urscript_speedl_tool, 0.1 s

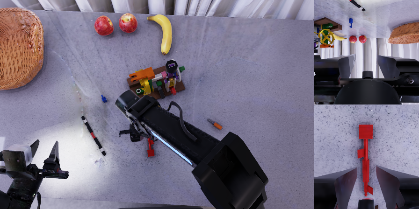R -32 727 150, 0 100 0, -99 0 -14, 32. L -293 576 91, 7 41 91, -100 0 7, 48. Camera 766, 0 94 34, 100 0 0

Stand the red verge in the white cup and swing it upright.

speedl(in_tool([0.005, 0.000, 0.053, 0.00, 0.00, 0.00]), a=5) # right
rq_move(158) # right
speedl(in_tool([0.000, 0.000, 0.000, 0.00, 0.00, 0.00]), a=5) # left
rq_move(105) # left
